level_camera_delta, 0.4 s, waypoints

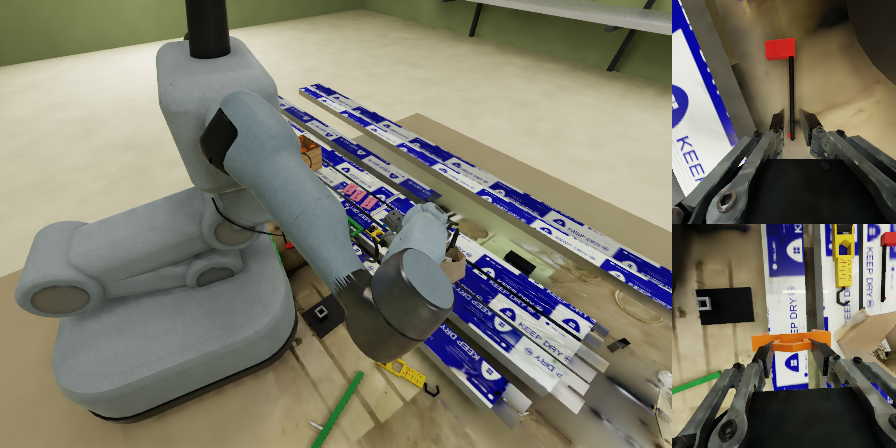R 175 768 555, -7 97 25, 78 -10 61, 50. L -242 928 926, 20 94 -28, -94 11 -31, 21. Camera 973, 0 71 71, 100 0 0

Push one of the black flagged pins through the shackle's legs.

R505526502496501506482 L504529492500500500499
